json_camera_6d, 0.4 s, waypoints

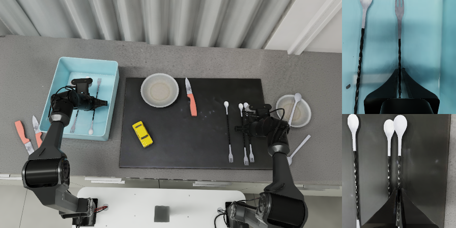R 313 63 947, -5 11 99, 100 4 5, 4. L -316 -40 979, 11 3 99, 99 0 -11, 3. Camera 921, 3 -38 -93
{"right": {"position": [0.313, 0.063, 0.947], "rotation": [0.031, -0.993, 0.116, 0.998, 0.037, 0.046], "gripper": 0.004}, "left": {"position": [-0.316, -0.040, 0.979], "rotation": [-0.001, -1.000, 0.031, 0.994, -0.004, -0.108], "gripper": 0.003}}

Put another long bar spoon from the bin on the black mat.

{"right": {"position": [0.323, 0.072, 0.963], "rotation": [0.027, -0.987, 0.161, 0.999, 0.031, 0.022], "gripper": 0.000}, "left": {"position": [-0.312, -0.033, 0.986], "rotation": [0.004, -0.998, 0.066, 0.994, -0.004, -0.113], "gripper": 0.000}}
